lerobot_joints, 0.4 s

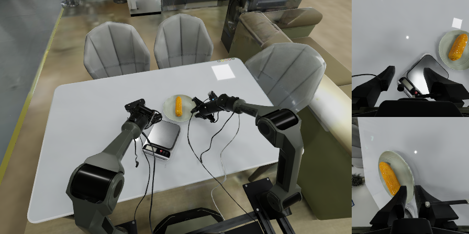R joints 9 121 -78 46 26 22, 472 -117 44, 43 41 -81, -58 -56 -59, 16. L joints -29 105 -78 18 49 -49, 399 151 127, 41 9 -91, 20 -98 0, 67. Camera -26 92 784, 55 -11 -83, -20 -98 0
{"right_j1.pos": 8.8, "right_j2.pos": 121.2, "right_j3.pos": -77.8, "right_j4.pos": 45.6, "right_j5.pos": 25.8, "right_j6.pos": 22.1, "right_grip.pos": 19, "left_j1.pos": -29.3, "left_j2.pos": 104.6, "left_j3.pos": -77.5, "left_j4.pos": 17.5, "left_j5.pos": 48.8, "left_j6.pos": -48.9, "left_grip.pos": 80}

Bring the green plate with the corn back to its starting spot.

{"right_j1.pos": 7.1, "right_j2.pos": 109.2, "right_j3.pos": -71.1, "right_j4.pos": 36.2, "right_j5.pos": 32.0, "right_j6.pos": 31.3, "right_grip.pos": 84, "left_j1.pos": -29.3, "left_j2.pos": 104.6, "left_j3.pos": -77.5, "left_j4.pos": 17.5, "left_j5.pos": 48.8, "left_j6.pos": -48.9, "left_grip.pos": 82}
